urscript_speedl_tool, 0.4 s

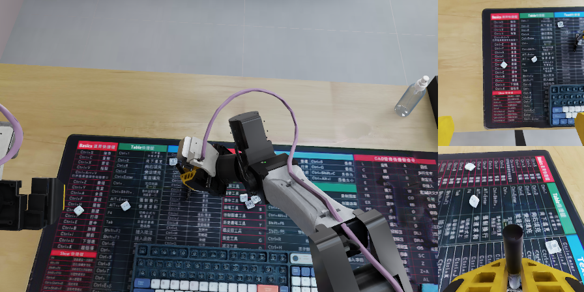R -59 772 349, -84 53 14, 14 -4 99, 9. L -279 539 212, 5 88 47, 100 -2 -5, 94. Camera 852, 1 88 47, 100 -1 0

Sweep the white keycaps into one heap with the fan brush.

speedl(in_tool([-0.059, -0.011, -0.088, -0.01, 0.00, 0.01]), a=5) # right
rq_move(255) # right
speedl(in_tool([0.000, 0.000, 0.000, 0.00, 0.00, 0.00]), a=5) # left
rq_move(0) # left
